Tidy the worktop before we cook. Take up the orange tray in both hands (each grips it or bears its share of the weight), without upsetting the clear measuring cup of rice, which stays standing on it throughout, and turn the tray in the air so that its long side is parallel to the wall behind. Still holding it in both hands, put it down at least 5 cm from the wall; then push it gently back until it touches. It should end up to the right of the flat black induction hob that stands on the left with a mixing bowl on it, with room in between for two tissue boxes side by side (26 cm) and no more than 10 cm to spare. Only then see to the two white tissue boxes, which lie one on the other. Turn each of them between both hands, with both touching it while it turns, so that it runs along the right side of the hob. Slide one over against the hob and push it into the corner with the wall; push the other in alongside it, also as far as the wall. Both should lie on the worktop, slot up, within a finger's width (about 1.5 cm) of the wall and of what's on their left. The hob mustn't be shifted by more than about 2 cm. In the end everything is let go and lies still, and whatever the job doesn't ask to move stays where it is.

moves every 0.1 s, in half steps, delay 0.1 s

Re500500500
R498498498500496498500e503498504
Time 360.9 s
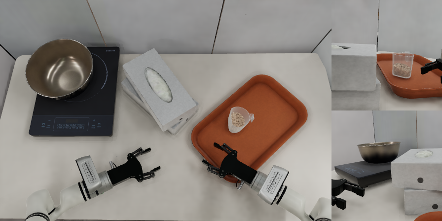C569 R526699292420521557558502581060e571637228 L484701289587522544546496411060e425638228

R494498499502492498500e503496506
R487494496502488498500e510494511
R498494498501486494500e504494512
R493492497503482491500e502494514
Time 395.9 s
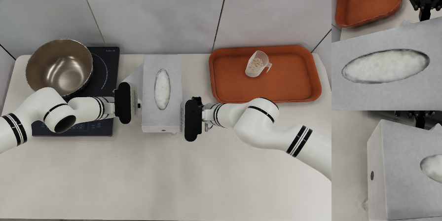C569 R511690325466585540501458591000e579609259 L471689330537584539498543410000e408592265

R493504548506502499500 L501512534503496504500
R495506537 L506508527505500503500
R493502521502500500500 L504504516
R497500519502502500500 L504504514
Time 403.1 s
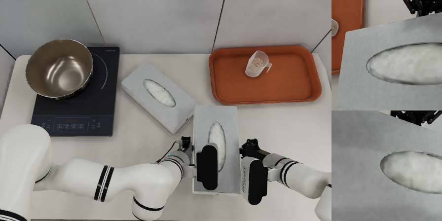C569 R548688291473585545501454589000e611604224 L513688293528585545499547412000e439606268

R496544476503498506500 L543544463499506494500
R491540483501498508500 L538542470499504494500
R484526488501498508500 L531528477499504494500
R483518494503498506500 L527522480497504494500
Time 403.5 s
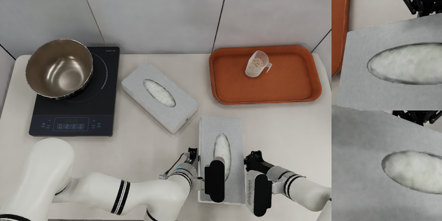C569 R552698286473585545501454589000e611608217 L517698288528584545499548412000e445613264

R479518495503498506500 L524522484497504494500
R477516495501498508500 L524520484499504494500
R477508497501498508500 L522512485499502494500
R478504501501498506500 L522508487499504494500
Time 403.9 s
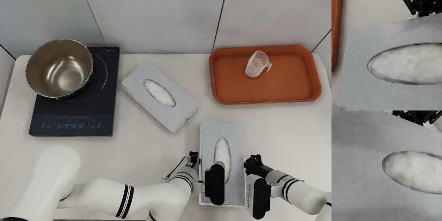C569 R553703285473585545501454589000e610610215 L518703287528584545499548412000e446616262

R476504502503498506500 L523508489499504494500
R474502504503498506500 L521506489497504496500
R474504502501498508500 L521506489497504496500
R476498502503496508500 L521502489499504494500e496516488
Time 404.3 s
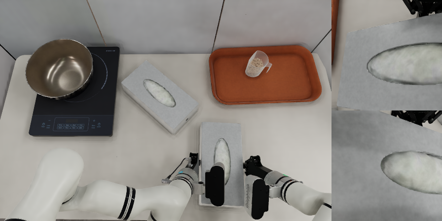C569 R553706285474585545501454589000e609612215 L518705287528585545499548412000e446617261

R476496502503496506500 L521502489499504494500e494518487
R474498502501498506500 L521502489497502494500
R474498502501498506500 L521500489497502494500
R476496500501498506500 L520498487497504494500
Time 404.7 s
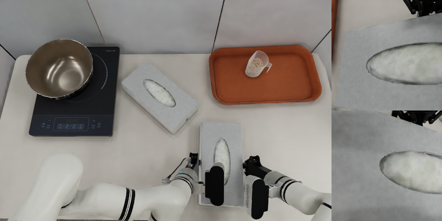C569 R553707285473585545501454589000e609612215 L518707287528584546499548412000e446619260

R476494500501498506500 L520496487497504494500
R476494500501498506500 L520496487497504494500
R476494500501498506500 L520496485497504494500
R476492500501498506500 L520496485497504494500
R476492500501498506500 L520496487497504494500
R476492500501498506500 L520496487497504494500
R476492500501498506500 L520496485497504494500
R476492500501498506500 L520496487497504494500
R476492500501498506500 L520496487497504494500
R476492500501498506500 L520496487497504494500
R476492500501498506500 L520496487497504494500
R480494499501498506500 L518496485497504494500
R484494500501498506500 L516496485497504494500
R494494501501496506500 L512498488499504494500
R506494501501496506500 L508498489
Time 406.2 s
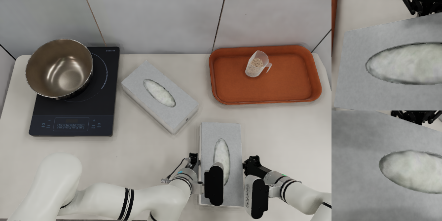C569 R553708285472585545501454589000e609611216 L518707287529584545499548412000e445619260

R513474504492494503500 L501498492
R515458506484490500500 L490500498
R508438527483484496500 L475502508500494498500e470514490
R500432540483482494500 L466502515499488496500e465518485
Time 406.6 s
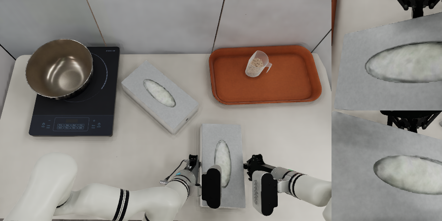C569 R553703284467588534497463593000e612600226 L518707286532584545499547412000e442620259

R480438572495480495500 L459502522499482494500
R467452588504480497500e465474566 L456498531501478494500
R455472588506478499500e462510554 L451496538501474492500
R446484587506480499500 L447494540500470490500
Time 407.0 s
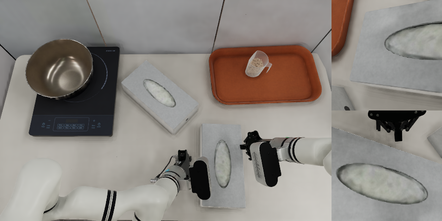C569 R549692298466590527480465592000e607587245 L510706291530582549513547413000e435623257

R440486588508480499500 L442494545502466488500e460520474
R438484588508478501500 L442494545502466488500e461520471
R440490586510478500500 L440496543500466488500
R440496584512478500500 L442492543500466488500
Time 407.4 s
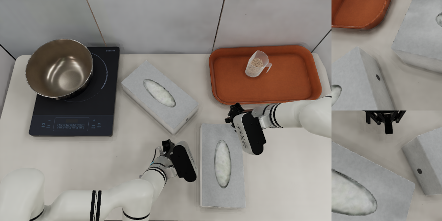C569 R539688318463588528465459584000e596592255 L500705301525579556538546419000e428626252

R441514580520476499500 L447494540500468490500
R441528578528478498500 L451494538501470492500
R449542564532482497500 L458496531501476492500
R452546560534484499500 L465498525501480494500
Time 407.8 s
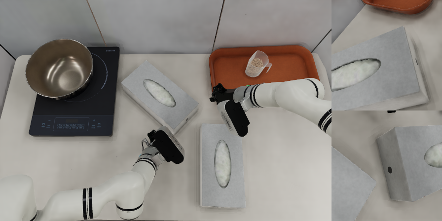C569 R527692339459582540450443565000e582602261 L489703310518576562560542432000e425627250

R469542537524488498500 L474500518501486496500
R476532518512494500500 L483500511500492498500
R485514508506498501500 L490500503e497494507
R494506499 L494500501
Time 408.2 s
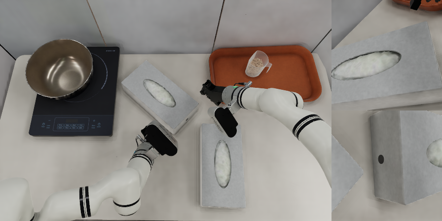C569 R523697345457577547445436553000e575610260 L486702312515576563565541436000e424627249

hold
hold
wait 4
R495512495 L505504507
R490524489 L512508514
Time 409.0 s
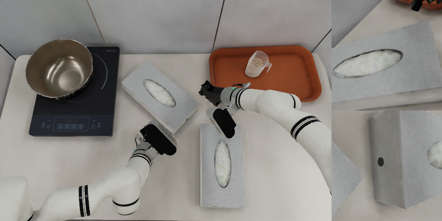C569 R522698344457576548445435553000e574611260 L486703312514576563565541436000e424627250

R481532479 L523510519
R476534475 L530512522
R474520478 L529504518
R477508481 L524498513
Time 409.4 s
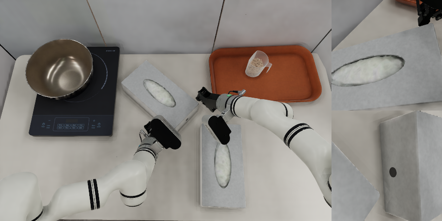C569 R519704341457577548445436554000e573614259 L489705317514576563565541436000e428626251

R484498488 L519496507e515486518
R490498489 L515494508e513484518
R485500484498498500500 L509492505502504500500
R479500479494500501500 L502492500502506500500
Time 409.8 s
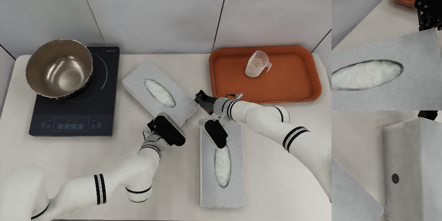C569 R518704339458576549446436554000e574613259 L490705318513577563565541436000e430624254

R469500466492504501500 L491494491498512500500
R461498457490508503500 L481494485496518501500
R454496452490508503500 L473494482496520503500
R450492451490508503500 L469494480495522505500e445466510
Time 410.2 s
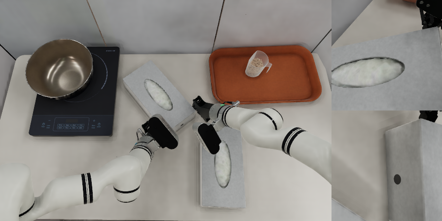C569 R515705333461579547452439563000e575609261 L485705315516579560558541430000e424622255

R448492449490508501500 L467494481495522505500e447464510
R448496447488510504500 L465492485497522505500
R445500446489512506500 L463494485497522505500
R445500444487514508500e489536481 L463496485497520505500
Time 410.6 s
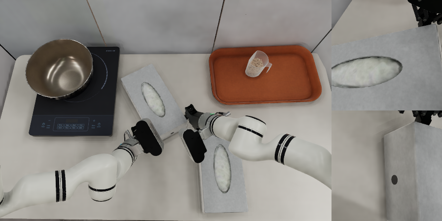C569 R509704324465582545461444573000e575610260 L477705311520582554544541420000e413615257

R443500444487512510500 L463496485497520505500
R443500444487514510500 L465494485497522505500
R441500446487514510500 L466494487497522507500e462474490
R440498448488514512500 L466494489497522507500e466476487
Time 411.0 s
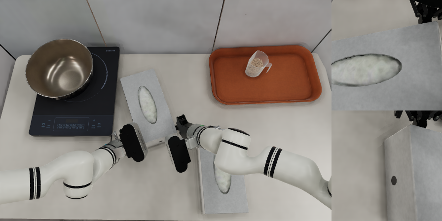C569 R501704315467585542473449582000e572616257 L467705307522585548528541413000e405607257

R440498450488514514500 L467496485497518505500
R438496451488514514500 L467496485497520505500
R440496452490516512500 L470496488499522506500
R438496453490516514500 L471494494501522506500e476476489
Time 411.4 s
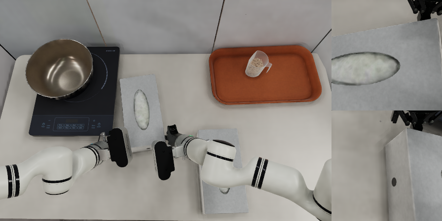C569 R492705307467585540488454588000e568621254 L458705304523588542513540409000e398601255

R441496456492512513500 L474494492501518504500e475486483
R443496458494510511500 L476496487498512500500
R460494474497504507500 L492496489498508500500
R464494479499500506500e487494510 L499494492e485506482
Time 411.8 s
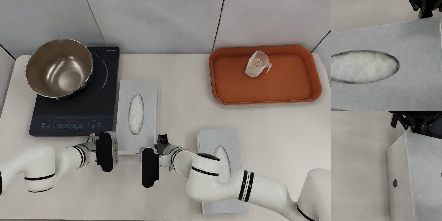C569 R484705299465585539500459591000e562625251 L449705303522589539500540408000e394596253

R467494481e486490514 L500494488502506498500e480512475
R468492487 L499500482
R472492490 L504500487
R479492493 L511498492
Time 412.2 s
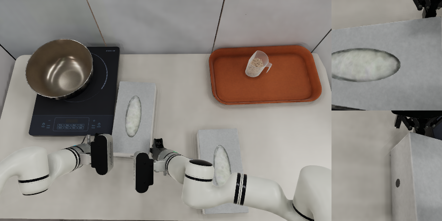C569 R481705297465585539502459591000e561624252 L447704301522589540498541409000e392597250

R483492494e495492509 L515498494
R493496497e504488512 L508500497
R502498500 L502500498
R506500501 L496502499e489508481
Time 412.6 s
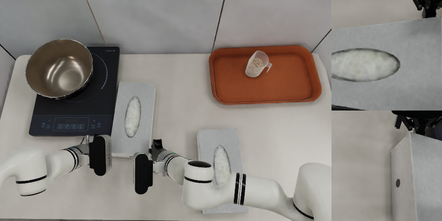C569 R481705297464585539501459591000e561624253 L446704301523589539498541409000e391597249

R504500499 L496502499e489514481
R508500499 L489506494
R510500500e510488511 L487504496
R514502502e512486512 L486500500
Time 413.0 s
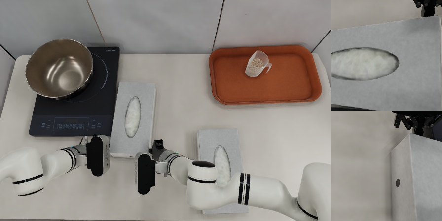C569 R482705296463585539502459591000e563623254 L445704301525589539498541409000e390597247

R513498504 L484502500
R510498502 L486502500
R508500501 L492502499e494506489
Le496508488
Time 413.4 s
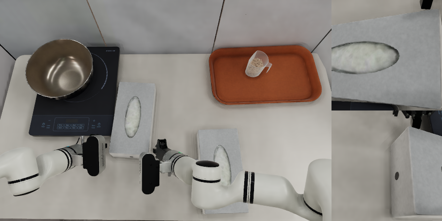C569 R484705297463584539501459591000e565621255 L443704301525588540497542409000e389597247

L497504496
hold
hold
hold
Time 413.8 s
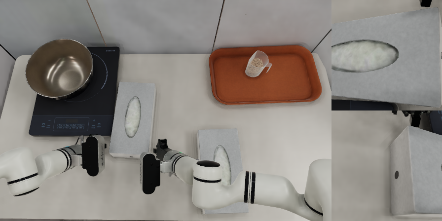C569 R484705297463585539501459591000e565621255 L443705301524589539498541409000e388597246

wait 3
R505498507498502500500 L500492500499502496500
R511494517498504500500 L496482503499504494500
R514490528500506500500 L488474512499506496500
R517490530502506500500 L488470516501508494500
R516492528502506500500 L489472520503508493500e503454518
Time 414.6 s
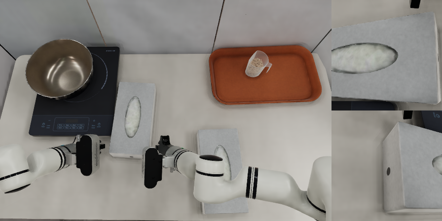C569 R487703300464585539505460591000e566620256 L442701301531588536495540408000e388590248

R514492524 L487476520501506496500
R508494515 L494486513
R503496508 L502486516
L503496504
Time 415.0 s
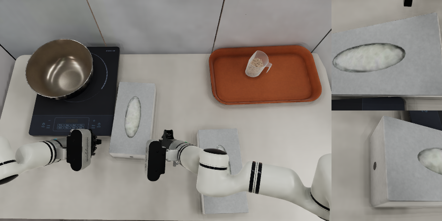C569 R489703303465585540506459591000e567619257 L441699303533587536494540409000e390584252

hold
hold
R488504502 L506510501
R480508503 L514522500
R465510499 L525532492
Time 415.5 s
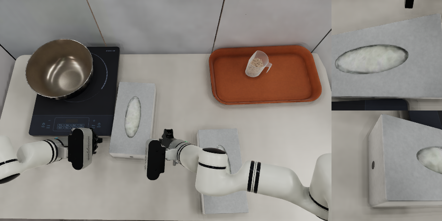C569 R488704304466585540506459591000e565619257 L442700304533587537493541409000e390586251

R459510498 L529536490
R461504496 L527522490
R467498497 L523508490e495536479
R477496497 L517500493e493530479
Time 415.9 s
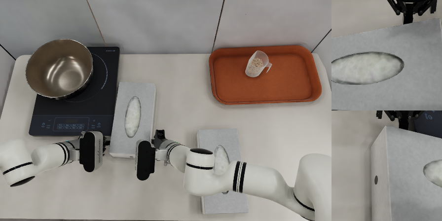C569 R482705304466585541506459591000e560620257 L447703304533587537493541409000e390593250

R481496495e484488513 L514506486
R486496498e492482515 L519502491498498500500
R490494503500494502500 L523500494500496500500
R492494503501492504500 L525498492500494500500
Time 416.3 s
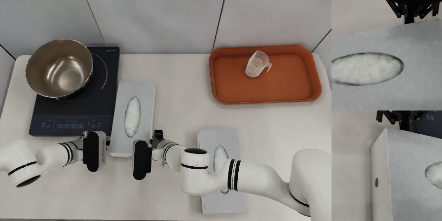C569 R481705305467585540506459591000e557618259 L447704303530588537494540409000e390598247

R490494501501492504500 L525498488500494500500
R485494496499494504500 L518498487500496500500
R479494493499494504500 L514500486500498500500
R476494491 L510500486500498500500
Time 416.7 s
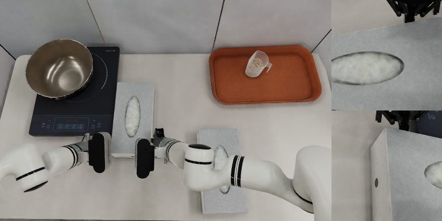C569 R482705305466586539502460591000e558616260 L447704302525589539498541409000e390602244

R476494489 L510498488500500500500
R478494489 L513498490
R480494491 L513498494
R489496492 L504500497
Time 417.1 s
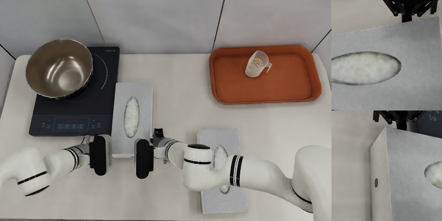C569 R482705305466586539502459591000e558616260 L447704301523589540498541409000e389603243

R495498493 L495502497
R499500496e509492505 L492502499
Re503490508 L494502499
R504498501 L490502500
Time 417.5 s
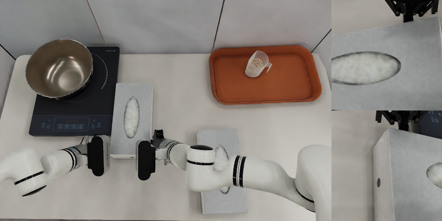C569 R481705304464585538501460592000e560616260 L447704301525589539498541409000e389602243

R510498500 L488502500
R514500498 L482502501
R514502500 L484500500
R512502500 L486500500
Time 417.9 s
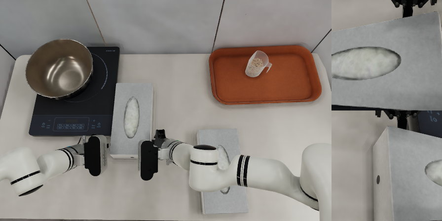C569 R483705304463585538501460591000e561615261 L445704301525588539498541409000e388601242

R508500501 L492502499
L494502499
hold
hold
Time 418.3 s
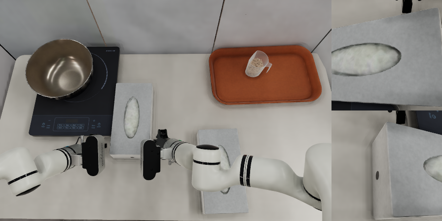C569 R484705304463585538501460591000e563615261 L443704301525589539498541409000e387601242

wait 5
R510492497496500501540 L499500490498498500540
R519482493492500501540 L495500481498498500540
R539464492486500500540 L493500469498492498540
R555450490480500501530 L490500459494484499531
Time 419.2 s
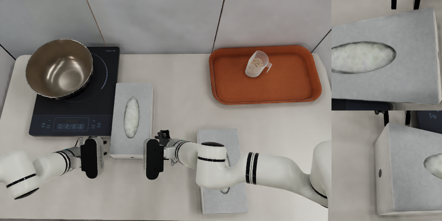C569 R487703302462586533501464593036e566611262 L442704298524589539500540408036e387601240

R575440489476500502517 L493502453488474498517
R587438485474500502508 L499502456485464496508
R593450486480502503500 L504502459483458494500
R598464481484502502500 L508502462481454493500
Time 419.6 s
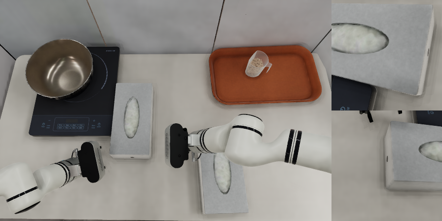C569 R501691297460590517499481598059e580599263 L441704290518592536523531408059e386605234

R607484474488502502500 L509502466481452493500
R608494476494504503500e584494441 L511502464481452493500
R611502471496502503500e581498431 L511502466481452493500
R610504467494502501500 L513502468481454493500
